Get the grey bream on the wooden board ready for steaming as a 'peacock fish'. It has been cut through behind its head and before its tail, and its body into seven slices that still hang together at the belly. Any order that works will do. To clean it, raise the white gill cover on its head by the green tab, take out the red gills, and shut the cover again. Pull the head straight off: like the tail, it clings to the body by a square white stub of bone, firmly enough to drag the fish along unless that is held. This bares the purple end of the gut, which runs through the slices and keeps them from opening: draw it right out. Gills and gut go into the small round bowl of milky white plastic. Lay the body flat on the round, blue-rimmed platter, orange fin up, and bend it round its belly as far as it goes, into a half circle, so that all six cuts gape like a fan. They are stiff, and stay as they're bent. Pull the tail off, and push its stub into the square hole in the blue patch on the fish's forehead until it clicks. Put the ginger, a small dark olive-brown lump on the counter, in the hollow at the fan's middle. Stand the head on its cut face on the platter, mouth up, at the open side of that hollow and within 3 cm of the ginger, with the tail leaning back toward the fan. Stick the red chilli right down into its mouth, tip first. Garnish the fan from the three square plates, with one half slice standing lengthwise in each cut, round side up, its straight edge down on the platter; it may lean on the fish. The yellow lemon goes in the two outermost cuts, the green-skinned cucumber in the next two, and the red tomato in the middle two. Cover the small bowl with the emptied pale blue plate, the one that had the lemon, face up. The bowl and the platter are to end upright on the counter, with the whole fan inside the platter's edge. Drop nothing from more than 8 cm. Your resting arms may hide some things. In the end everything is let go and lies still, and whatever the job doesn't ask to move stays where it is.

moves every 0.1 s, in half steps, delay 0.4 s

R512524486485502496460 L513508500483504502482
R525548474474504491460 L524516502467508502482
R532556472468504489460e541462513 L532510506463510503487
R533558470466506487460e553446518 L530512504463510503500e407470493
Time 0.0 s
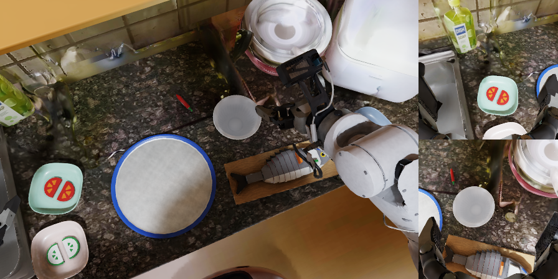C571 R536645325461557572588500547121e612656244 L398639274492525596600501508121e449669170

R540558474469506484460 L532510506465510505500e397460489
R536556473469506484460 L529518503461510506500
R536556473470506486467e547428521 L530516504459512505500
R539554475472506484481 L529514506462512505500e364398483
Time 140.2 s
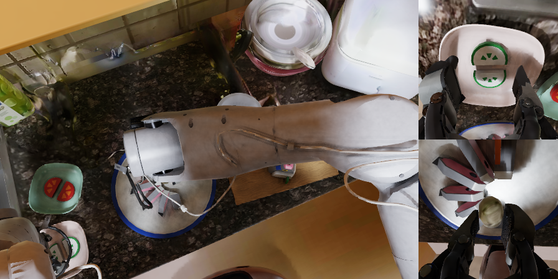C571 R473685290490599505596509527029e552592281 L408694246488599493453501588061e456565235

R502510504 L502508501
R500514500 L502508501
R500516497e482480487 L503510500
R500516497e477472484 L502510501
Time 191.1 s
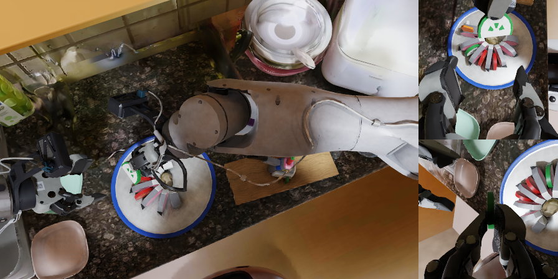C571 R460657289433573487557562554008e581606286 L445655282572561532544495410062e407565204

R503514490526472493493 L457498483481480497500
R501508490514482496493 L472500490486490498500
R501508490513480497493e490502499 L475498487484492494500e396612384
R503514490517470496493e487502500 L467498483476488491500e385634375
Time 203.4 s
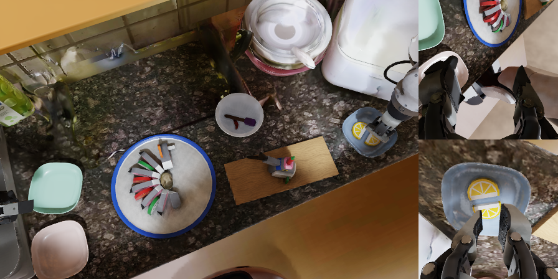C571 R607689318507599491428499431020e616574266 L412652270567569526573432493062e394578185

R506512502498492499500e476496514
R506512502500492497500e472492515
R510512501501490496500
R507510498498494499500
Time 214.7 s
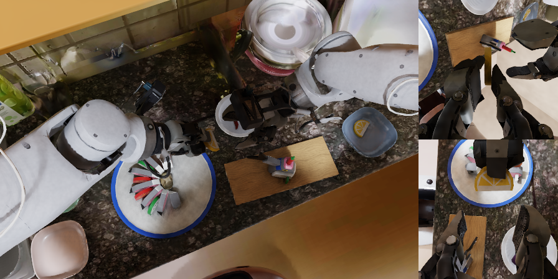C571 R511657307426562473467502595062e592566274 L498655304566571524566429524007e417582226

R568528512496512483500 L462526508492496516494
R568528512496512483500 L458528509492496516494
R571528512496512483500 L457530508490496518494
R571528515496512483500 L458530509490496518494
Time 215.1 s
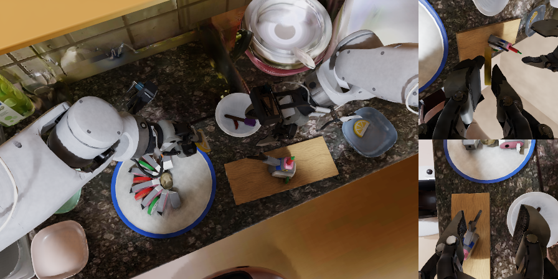C571 R524662309431569477475507597062e595565272 L493656304562575523570434528007e417581225

R570528516497514485500 L458528509492496516494e509510511
R570528516500514484500 L457528511493496518494e508512509
R571528515500514484500 L461530509492496516494
R569526514499514486500 L462530508492496516494
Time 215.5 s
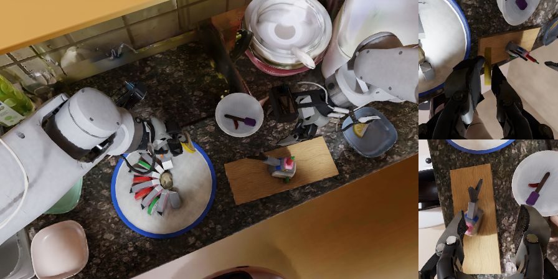C571 R538667311438576480484513598062e597564271 L485662306552583519576445534007e420580227

R569528514499514486500 L458532507492494516494
R571528515499514486500 L459532505492494516494
R571528515497514485500 L464530506490496518494
R574530515498514483500 L466528506490496518494
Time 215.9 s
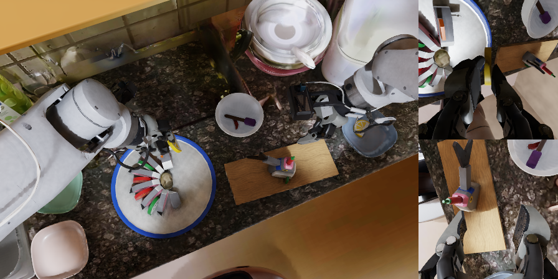C571 R551673314445582485495515599062e598564270 L477668308541590515581456539007e423582230

R573532512498512483500 L469524506492494516494
R572530513497512485500 L469524503492494516494
R572530513500516484500 L473520504493496518494
R573532512501520483500 L479518503493496518494
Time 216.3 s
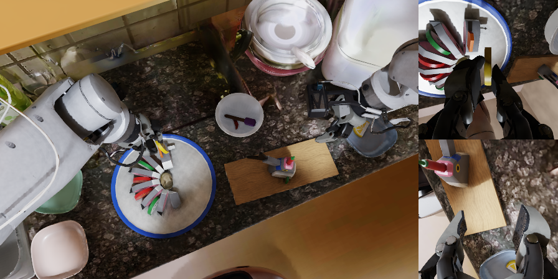C571 R563677317450586489505516599062e599564270 L470673309531594511584467544007e427583233

R570532509500520482500 L486516501494496513494
R569530508500518482500 L492518501496498507494
R566526511501516483500 L494518501
R560524509500514484500 L496516499
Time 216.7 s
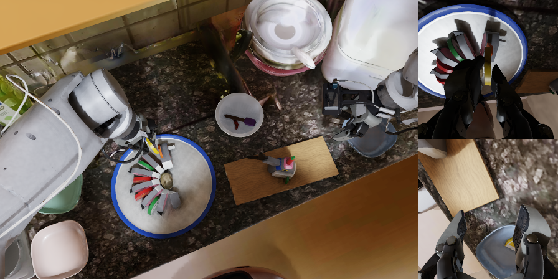C571 R578683320460591494518515597062e599566271 L464678310517598507585482549007e432584236

R537516505501508490500e510508501 L497510497
R530512504501508493500e514508499 L498510499
R528512507501510493500 L498512499
R523508506499506494500 L498510499
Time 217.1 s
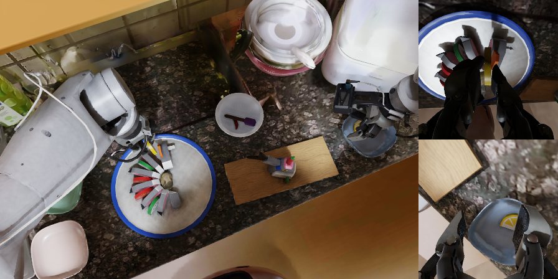C571 R591689322470595499532511594062e598567273 L462681311513599505585487551007e435586238

R522510502501506493500 L498510499
R523510504502510491500 L500512500
R518508497501508493500 L500510500
R514508496501508493500 L498506499
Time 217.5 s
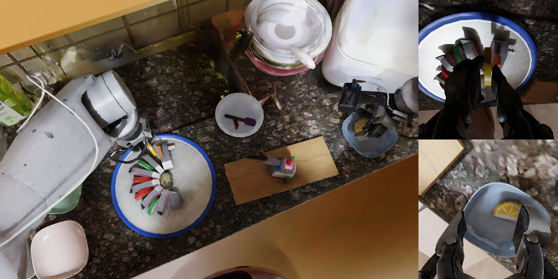C571 R597691323475597501538509592062e599569273 L462683311513599505585487551007e435587238

R514506499502510491500 L497502500
R514506499501508490500
R514506499499508492500e503498497
R514506502501508493500e504500498
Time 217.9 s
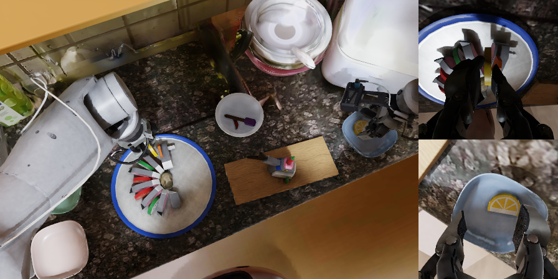C571 R600692324479598504543506590062e598569273 L462684311513599505585487551007e436588238

R510506501502510494500
R508504499501506496500
R503502497
R503500500
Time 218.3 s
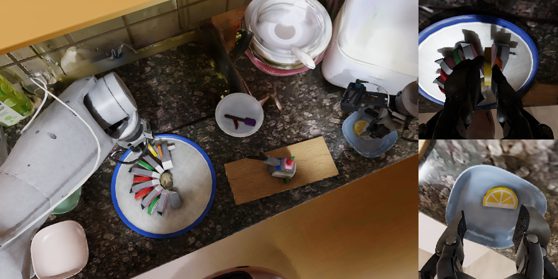C571 R603694324486599506550502587062e597568274 L462685311513599505585487551007e436588238

hold
R506504499 L500504500
R509508502498496499500 L500506497
R510512503 L500510497
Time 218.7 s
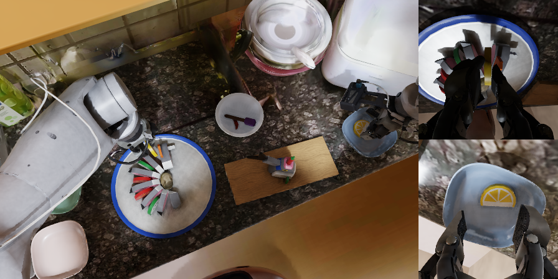C571 R604694324488599508553500585062e597568274 L462685311513599505585487551007e436588238

R506514505500496500500 L500510497
R506510502 L498506499
R504510501 L498506499
R505512504500498500500 L498510499
R505514504 L498514499
R504512501 L500514497
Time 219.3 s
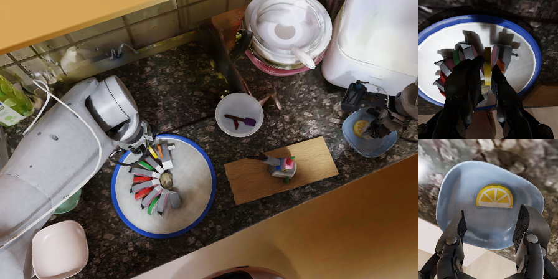C571 R605696325488599507551500586062e597570274 L462686310513599504585487551007e436589238

R503512500 L500512497
R503512500 L503512497
R503510500 L503510497
R502508501 L503510497
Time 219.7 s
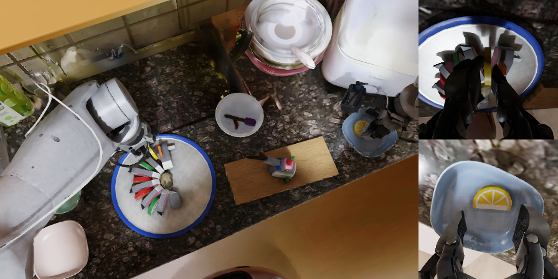C571 R606698325488599507550500587062e598572275 L462688310513599505585487551007e435590238

R502510501 L505510497
R502512501 L507512495
R503508500 L507508495
R502508501 L507506495
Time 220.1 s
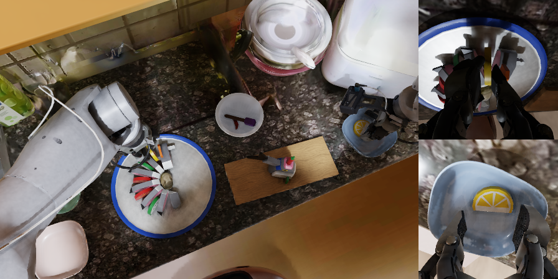C571 R606699325488599507550500587062e598573276 L462691309512599505585487551007e435591238

R502510501 L507508495
R502512501 L505512494
R503508500 L501508496
R503504500
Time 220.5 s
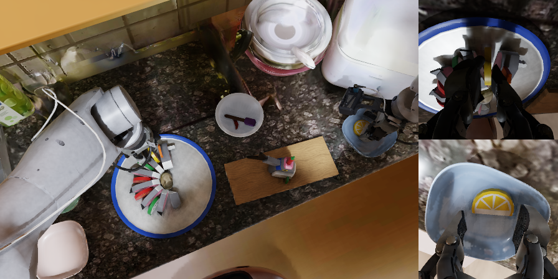C571 R606701325488599507550500587062e598574276 L463692309512599505585487550007e435592238

hold
hold
R502502501500498500460 L500498500500498500514
R502500501500498500460 L501498498500498500506
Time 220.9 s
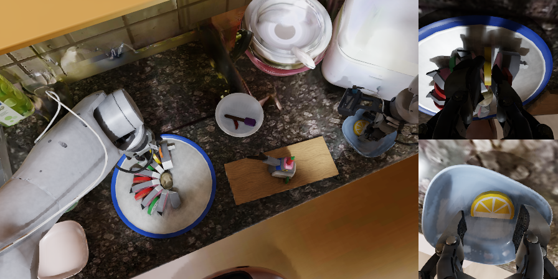C571 R606702325488599507550500587062e598575277 L463694308513599505585487550007e435593238

R503502500500500500460
R501502498500500500460
R501484498498500499460 L501496498
R501466498498500499460 L501490498
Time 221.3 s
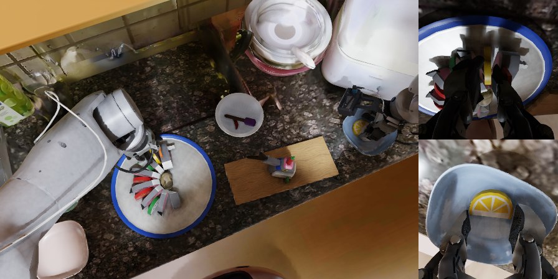C571 R606702325488599507549500587051e598575277 L463694308513599505585487551009e435593238

R494452501 L501478498
R490448499 L500466500
R473452495501496506490 L502460501
R461458494502492510490e512466476 L506460502
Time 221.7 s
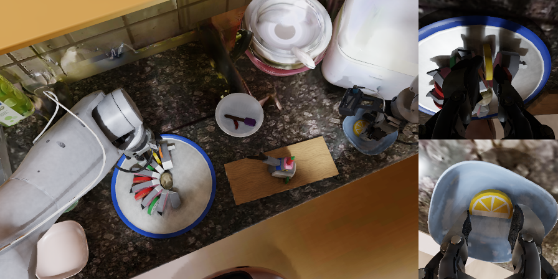C571 R606701325488599507549500587049e598574276 L463693308513599505585487551012e435592238

R448460490501490511490e513468475 L512462502502506494500
R439460488503490513490 L516464500502510488500
R434460489503490513490 L518464500502512486500
R434460489501490514490 L524462499503514484500
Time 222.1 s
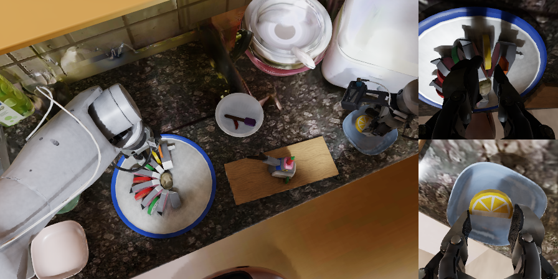C571 R603692325486599507548501588049e598567273 L464688308513599504585487551012e434589237

R434460489500488513490 L527462499503514484500
R435462487501488511490 L527462499503514484500
R432464488503490513490e512482479 L527462499504514485500
R432466488501490514490e517486480 L525462498506512484500
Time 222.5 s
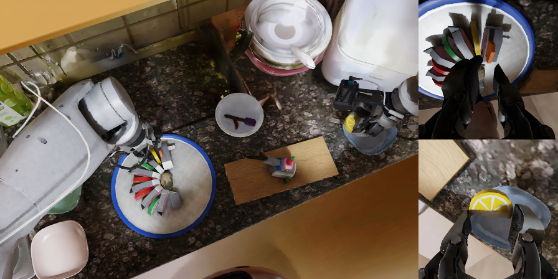C571 R591684322477597506541504591049e599562268 L467682307521598504587479545012e432586236

R432470488501490514490 L527462499506512484500
R432472485503490513490 L525462498506512484500
R429476485503490513490 L528462497506512484500
R428478487504490511490 L528462497506512484500
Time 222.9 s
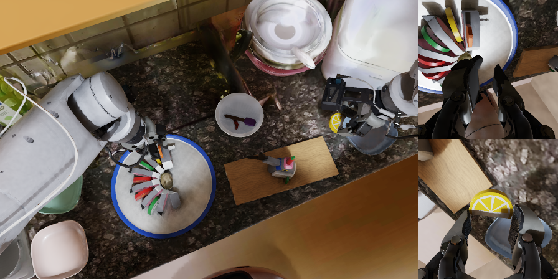C571 R578677320468595505534506594049e599557265 L473675306533594503588468536012e430584235

R428480487504490511490e511498493 L528462497506512484500
R428480484503490513490e512502495 L528462497504512485500e487506494
R428482484504490514490 L528462497506512484500e487508494
R428482484504490514490 L530462499507512482500
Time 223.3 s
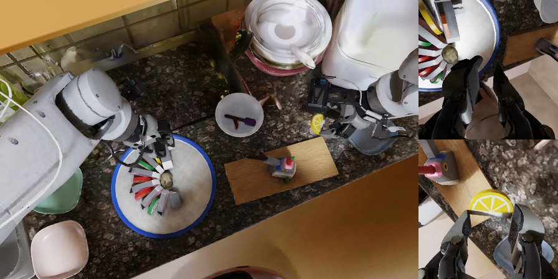C571 R565673317460592504527508596049e600556263 L478668305544590503586457527012e428583233

R428482484503490513490 L527466496506510484500
R429484485503490513490 L528466495506512484500
R429488482503490513490 L525468495506512484500
R430488481501490511490e504512508 L524468496507510485500
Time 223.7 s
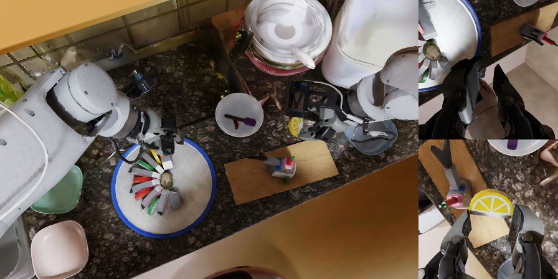C571 R550669315452588504520507598049e601555262 L484661305554584502583447517012e426583232

R427488481503490513490e507516511 L521472500507508485500
R426488483506490515490 L521474497507508485500
R430492481506488515490 L515484497505506488500
R433492480504488517490 L514490499505506491500e491516498
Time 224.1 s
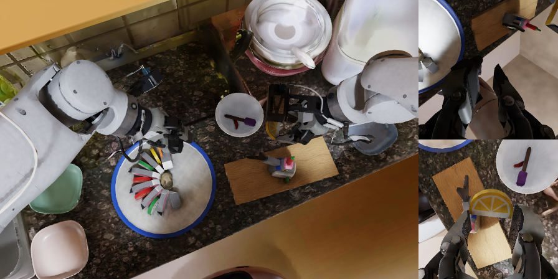C571 R536666312444583503513506599049e599556263 L489654304563578500578438508012e425584231

R437494482504490514490 L514500499502504494500e496516502
R442494483503492513490 L514504502
R452496486502492510490e501520514 L514508502
R461498488504494508490e504520514 L517510501
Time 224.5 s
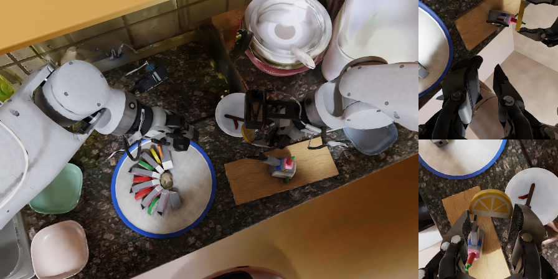C571 R522663309436577502506503600049e599559266 L493650303569572500572431501012e423585231

R468496494504494511490 L516512500
R474496491504494511490 L514512499
R478498495504494511490 L511510499
R478498495505494512490 L511508499
